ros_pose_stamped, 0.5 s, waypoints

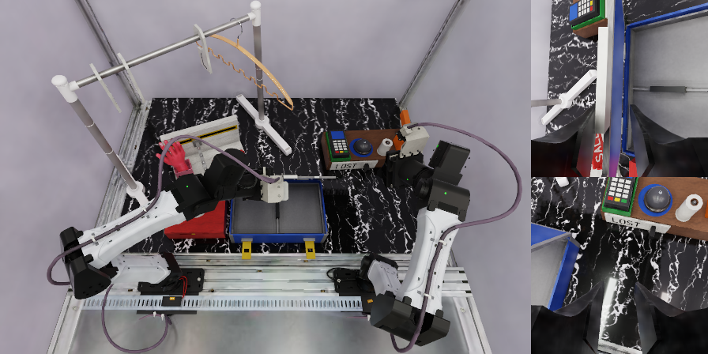R 244 -322 271, 79 21 -58, 27 -96 1, 31. L 214 3 264, 38 -78 -50, -82 -4 -57, 31. Camera -171 12 947, 50 0 -86, 0 -100 0
right_pose: {position: {x: 0.2439, y: -0.3219, z: 0.2708}, orientation: {x: -0.879, y: -0.122, z: -0.457, w: 0.059}}
right_gripper: {position: 0.0308}
left_pose: {position: {x: 0.2144, y: 0.0026, z: 0.2641}, orientation: {x: 0.528, y: -0.686, z: 0.490, w: 0.101}}
left_gripper: {position: 0.0315}

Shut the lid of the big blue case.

right_pose: {position: {x: 0.2438, y: -0.3227, z: 0.2708}, orientation: {x: -0.881, y: -0.119, z: -0.455, w: 0.058}}
right_gripper: {position: 0.0310}
left_pose: {position: {x: 0.1604, y: 0.0004, z: 0.2289}, orientation: {x: 0.474, y: -0.713, z: 0.516, w: -0.040}}
left_gripper: {position: 0.0302}
